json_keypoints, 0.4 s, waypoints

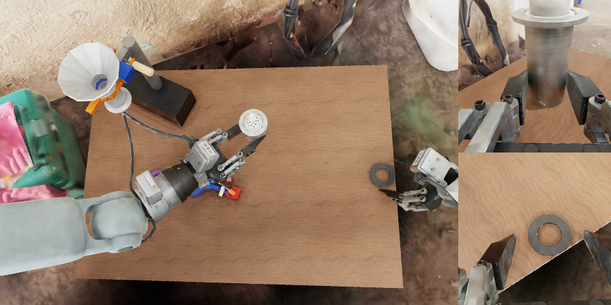R 324 -411 130, 30 53 -79, 87 -49 0, 67. L 395 -157 192, 61 -78 -17, -79 -61 0, 34. Camera 147 -199 967, 26 11 -96, 3 -99 -11
{"right": {"points": [288.2, -474.7, 225.5, 286.7, -389.8, 130.2, 362.2, -432.6, 130.5]}, "left": {"points": [322.7, -63.3, 212.8, 374.1, -173.1, 192.2, 416.6, -140.0, 192.1]}}

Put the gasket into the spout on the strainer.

{"right": {"points": [291.2, -470.6, 204.7, 289.7, -386.1, 109.1, 365.2, -429.0, 109.4]}, "left": {"points": [322.7, -63.3, 212.9, 379.7, -168.8, 192.2, 411.0, -144.3, 192.1]}}
